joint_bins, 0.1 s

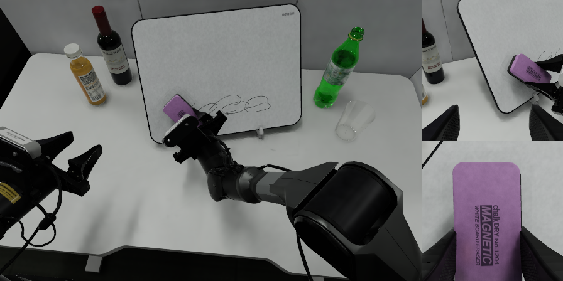R joints 51 123 -61 31 -40 -49, 400 56 109, 81 48 -33, 58 -66 48, 47. L joints -21 39 -13 -13 -4 13, 244 219 230, 89 -32 -33, -34 -94 1, 57. Camera 7 -38 685, 51 6 -86, 11 -99 0

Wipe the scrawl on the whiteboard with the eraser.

108 122 141 98 124 144 4 128 128 128 128 128 128 145
